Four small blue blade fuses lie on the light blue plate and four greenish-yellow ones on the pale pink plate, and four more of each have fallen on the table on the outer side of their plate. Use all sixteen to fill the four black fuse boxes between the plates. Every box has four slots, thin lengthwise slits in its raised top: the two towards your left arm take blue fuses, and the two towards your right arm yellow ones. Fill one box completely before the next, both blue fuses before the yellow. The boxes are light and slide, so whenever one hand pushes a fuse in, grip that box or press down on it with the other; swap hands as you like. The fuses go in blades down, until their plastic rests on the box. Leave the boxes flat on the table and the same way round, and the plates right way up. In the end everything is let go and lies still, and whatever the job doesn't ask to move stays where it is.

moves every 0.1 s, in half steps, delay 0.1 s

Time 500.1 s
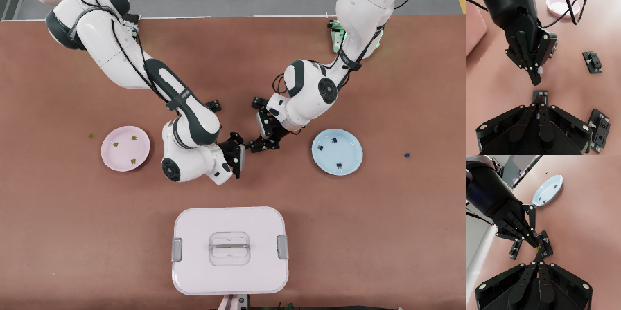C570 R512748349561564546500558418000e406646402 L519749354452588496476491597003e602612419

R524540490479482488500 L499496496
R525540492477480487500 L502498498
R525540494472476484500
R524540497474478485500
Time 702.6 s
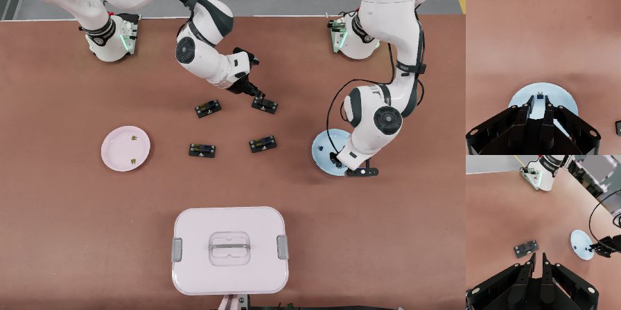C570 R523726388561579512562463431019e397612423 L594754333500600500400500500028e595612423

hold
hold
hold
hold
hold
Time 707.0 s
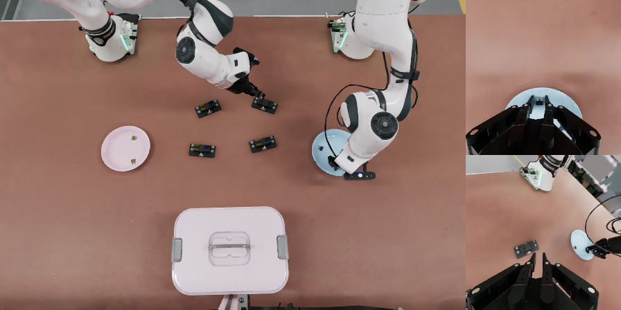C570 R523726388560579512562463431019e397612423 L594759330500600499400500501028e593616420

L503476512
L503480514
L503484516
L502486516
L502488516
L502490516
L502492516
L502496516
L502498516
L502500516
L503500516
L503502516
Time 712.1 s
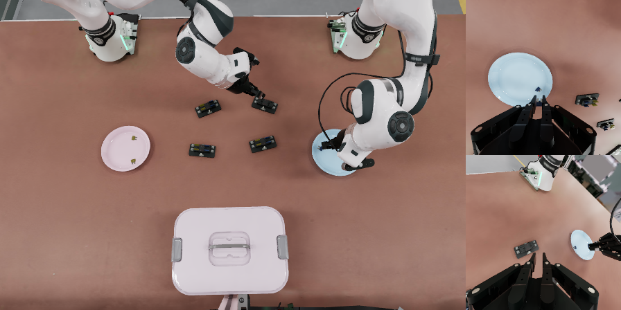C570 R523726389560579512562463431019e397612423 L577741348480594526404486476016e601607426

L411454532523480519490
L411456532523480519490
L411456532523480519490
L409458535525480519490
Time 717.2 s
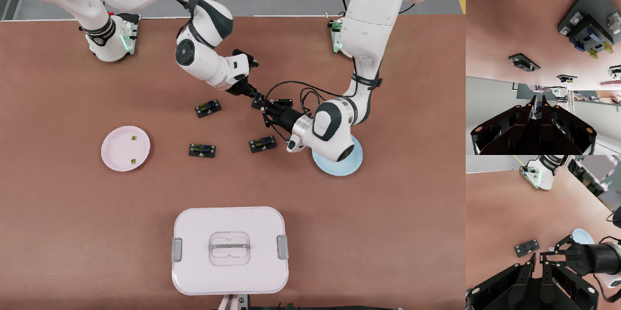C570 R522728388560579512562464430019e397613422 L523734387438538568427503432016e593620415

R514516499
R514514499
R514514499
R514514497
R514514497
R514514497
R513510495
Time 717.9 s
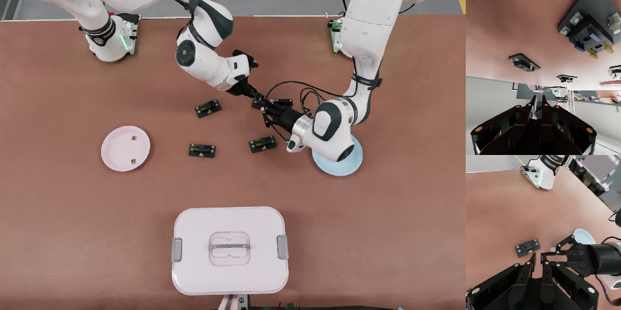C570 R522729388560579513562464431019e397613422 L523734387438538568427503432016e593620415

R513508495
R513508495
R513508495
R513508495
R513508495
R513508493
R511508495
R509506496
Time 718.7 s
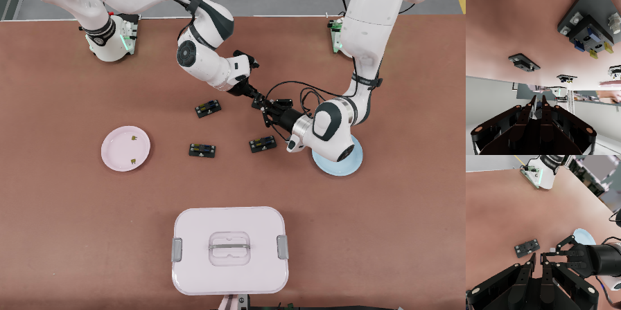C570 R523729388560579513562464431019e398614421 L523734387438538568427503432016e593620415

R505504497
R505502497
R503500497
R503500497
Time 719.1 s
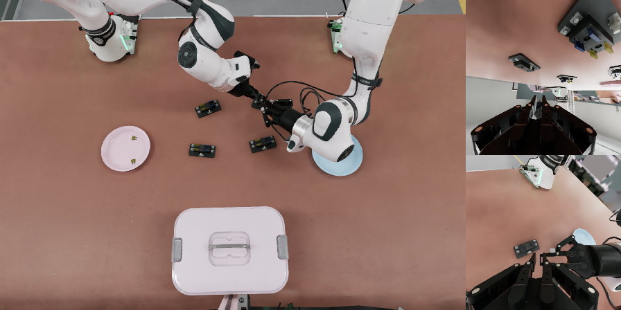C570 R523730388560579512562464431019e398614421 L523734387438538568427503432016e593620415

R503502497
hold
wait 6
R500500500500500498482
R498498500500500500482
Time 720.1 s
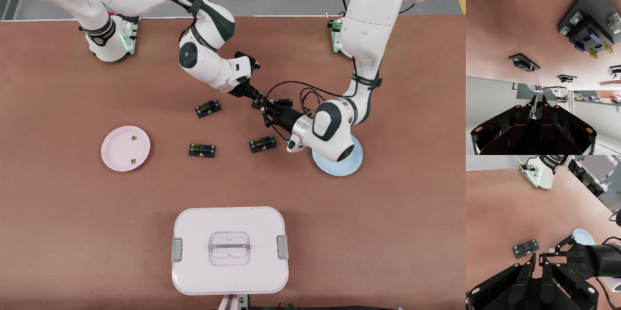C570 R524730388560579512562463431018e398615421 L523734387438538568427503432016e593620415

R498498500500500500483
hold
hold
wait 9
L500500500500500500514
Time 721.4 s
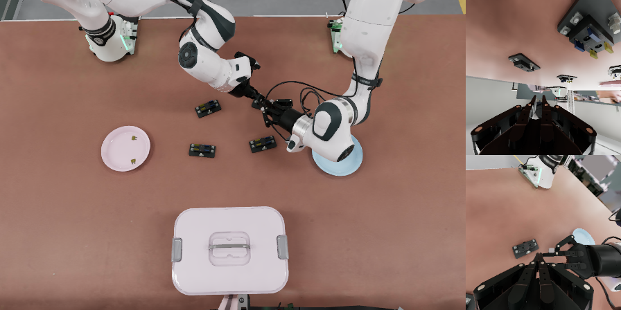C570 R524730388561579512562463431004e398615420 L523734387438538568427503432016e593620415

L500500500500500500513
L500500500500500500513
L500500502500500500506
hold
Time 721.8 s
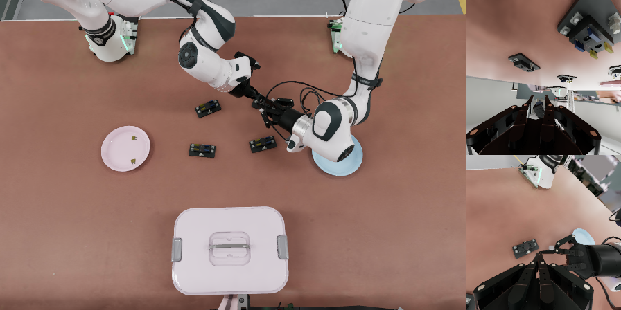C570 R524730388561579512562463431004e398615421 L523734387438538568427503432029e593620415

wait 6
R497494503 L506504492
R497490503 L515508486
R491492504502506502497 L515508484493504504500
R486494503505512503497 L515508486488508509500
R479500507512524508497 L513506487477514517500
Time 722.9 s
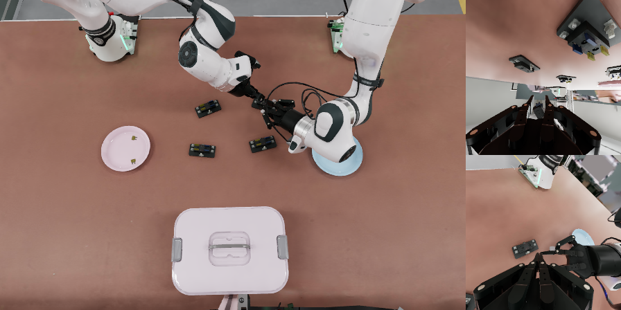C570 R524729387561579512561463431004e398614421 L524735385437538567427500431029e594621414

R472506512517534511497 L514504489468520523500
R478514521518542515497 L518506488461524527500
R490520529516546515497 L521506485459526528500
R507524531516550515497 L528506486457526528471
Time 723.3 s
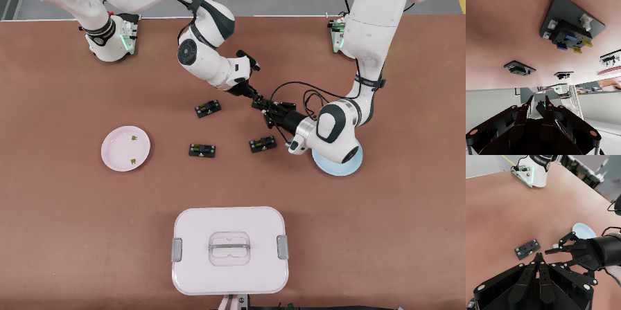C570 R522730389559580510553471421004e400613424 L525735384436538567424482437029e594621414

R519524531513550513497 L531506485457526526471
R525526527513550511497 L534506486455528527472
R527528521512550510497 L535506490455528527487
R532528513512550508497 L534504495455528527500
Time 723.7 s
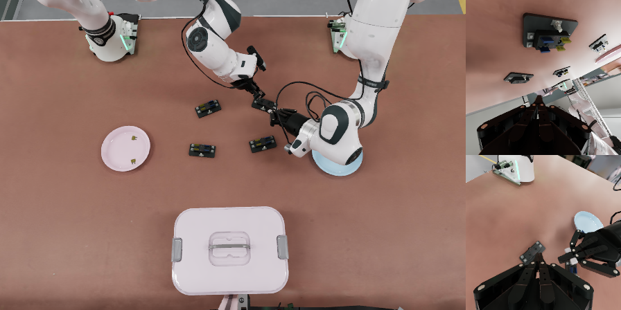C570 R525734394555583504536481409004e407612431 L528736381436541566423458452000e595620413

R535530509514550507497 L533506499455528527500
R536534506512550506497 L533508503455528527500
R538540506512548506497 L535510509455530527500
R540550503511548504497 L536512514457530526500
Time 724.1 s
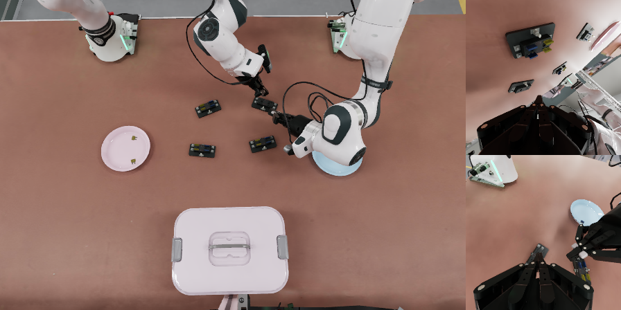C570 R529737397552586498514489402004e414613439 L530738379437544564427437472000e597620413

R539558501509548504497 L535512517456530524500
R536562496509548502497 L533514519456530524500
R533562493507550503497 L531514520456530524500
R528556490506550501497 L530512522457530526500
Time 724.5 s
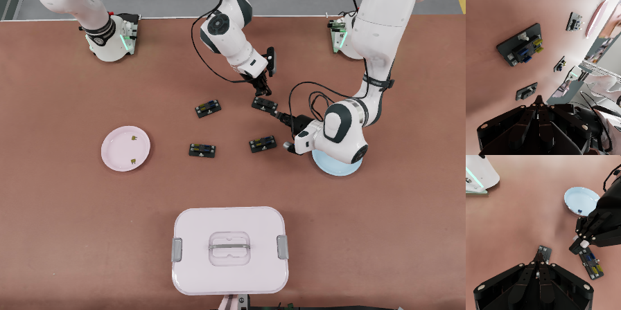C570 R532743400548588492489497401004e422617447 L533741380438547563438422498000e598619413

R526548488506550501497 L528512523457532526500
R522538487504540499497 L528514523456532524500
R520532487502532500497 L526514523456532524500
R516526488500522498497 L524514523456532524500
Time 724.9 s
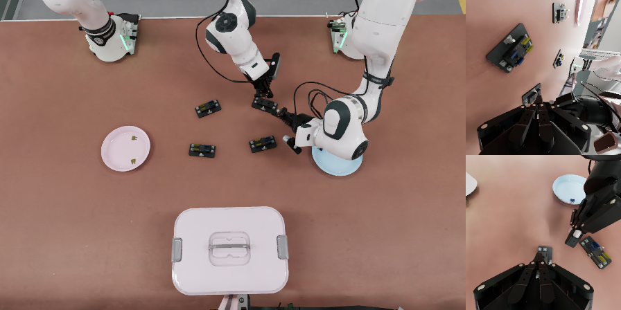C570 R533746400545588487471500404004e426620452 L534744382439550561450415519000e598618414

R512522489500514498497 L522512526456534524500
R510520492498508498497 L522512526456534524500
R510518490498506498497 L520512524458534524500
R510518492498506500497 L520512524458534522500
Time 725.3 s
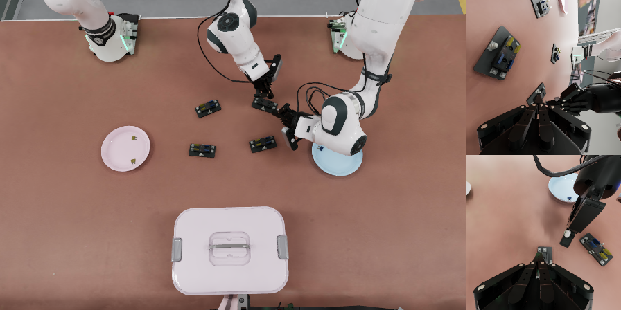C570 R534747399544588485466501406004e428621453 L535747384440553560467415542000e599617415

R510518492498506500497 L517512523458534522500
R510518492498506500497 L515512523458536522500
R509520494 L513512524458536524500
R509520496 L513510522458536524500
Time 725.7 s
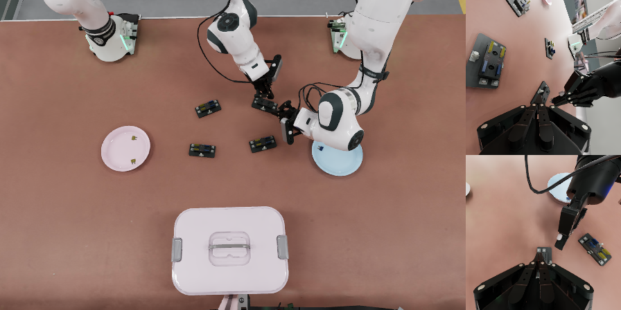C570 R534747399544588485465501406004e428621454 L534750387441556558489423563000e598616416

R509518496 L513510520460534521500
R509516496 L514504515469526515500
R507512496 L511502514469526515500
R507512496 L509500512465530518500
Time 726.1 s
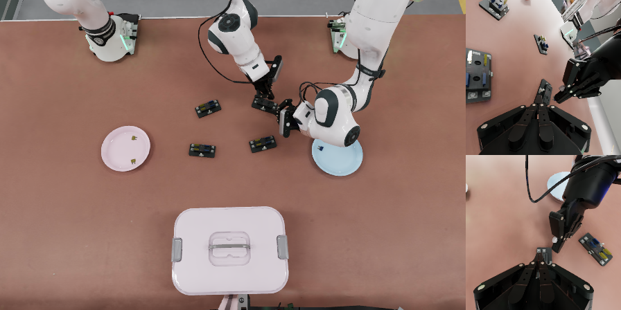C570 R534748399544588484465501406004e428622454 L534753388443559557505433574000e598616416

R505512497 L509500512462534521500
R505512497 L509498512460536521500
R505512497 L510496510465530518500
R505512497 L512494510472524512500
